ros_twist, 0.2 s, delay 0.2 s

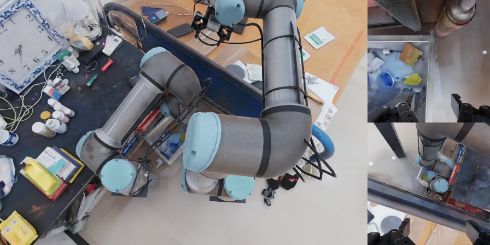R 536 -83 1000, -4 13 -99, 25 96 12, 88. L 454 -13 343, -10 -12 -99, 75 -66 0, 62. Camera -32 -13 1698, 30 1 -95, 5 -100 1

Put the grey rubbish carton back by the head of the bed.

right_twist: {linear: {x: 0.000, y: 0.000, z: 0.000}, angular: {x: 0.00, y: 0.00, z: 0.00}}
right_gripper: {position: 0.088}
left_twist: {linear: {x: 0.002, y: 0.002, z: -0.083}, angular: {x: 0.00, y: 0.00, z: 0.00}}
left_gripper: {position: 0.061}
